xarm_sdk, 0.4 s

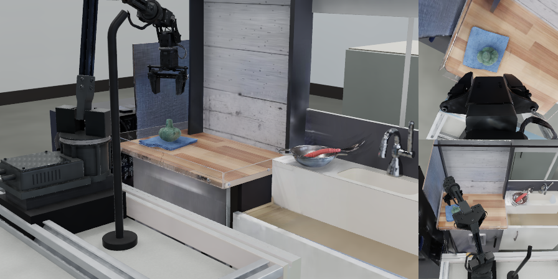R 310 147 141, 0 0 -100, 49 -87 0, 49. Camera -541 -949 387, 65 72 -26, 74 -67 0
arm.set_servo_cartesian([310.5, 146.6, 141.5, 179.8, 0.0, 29.4])
arm.set_gripper_position(836)

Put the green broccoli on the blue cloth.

arm.set_servo_cartesian([310.8, 143.3, 145.1, 179.8, 0.3, 28.5])
arm.set_gripper_position(850)
